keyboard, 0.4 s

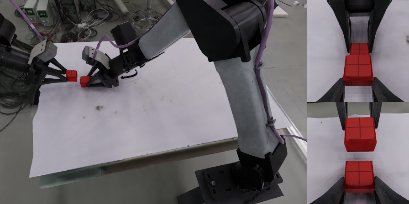R -165 445 380, -85 49 -20, -20 5 98, 30. L -239 414 368, 80 58 16, 22 -3 -97, 30. Camera 460, 9 82 57, 99 -11 0

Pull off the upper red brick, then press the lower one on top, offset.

R> x12 L> d13 r5 w2 i1 l3 x12
